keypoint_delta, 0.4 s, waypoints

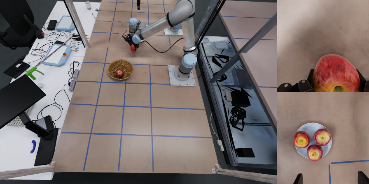R 28 690 1347, 5 100 1, 7 -1 100, 88. L -24 980 1080, 0 100 0, -76 0 65, 67. Camera 1017, 3 88 47, 100 -3 0

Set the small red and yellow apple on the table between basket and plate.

L500505500531499474469499527
